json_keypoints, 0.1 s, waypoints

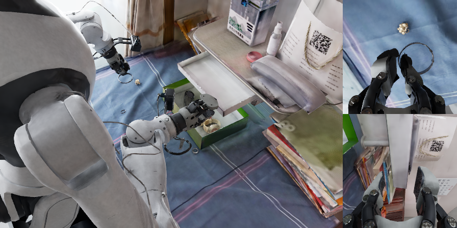R 433 -129 218, 100 -4 0, 0 0 100, 52. L 347 310 65, 35 -13 -93, -34 -94 0, 3. Camera -24 -572 920, 37 53 -77, 83 -56 1
{"right": {"points": [312.7, -123.6, 217.7, 432.6, -128.7, 181.9, 432.5, -128.8, 253.8]}, "left": {"points": [305.2, 325.6, 176.7, 343.1, 299.2, 65.3, 351.0, 320.8, 65.3]}}

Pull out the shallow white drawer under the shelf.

{"right": {"points": [290.7, -123.3, 214.8, 410.6, -128.8, 179.1, 410.5, -128.5, 250.7]}, "left": {"points": [312.9, 307.5, 197.9, 351.2, 282.5, 86.6, 358.1, 301.2, 86.5]}}
